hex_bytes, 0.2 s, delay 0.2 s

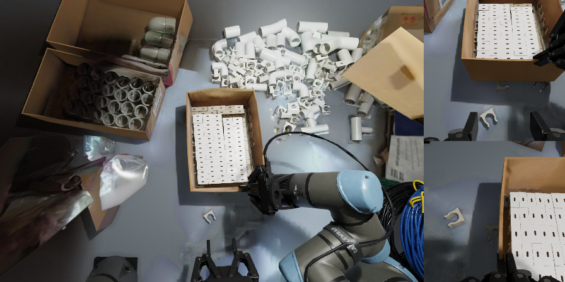R 95 647 -47, -60 80 -3, -9 -2 100, 4. L 25 563 -175, -5 82 57, 100 1 7, 57. Camera 771, 0 99 14, 100 0 0

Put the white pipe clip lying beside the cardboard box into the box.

83B82A7AA84E804838FFF7B97E687D7F27D281957A
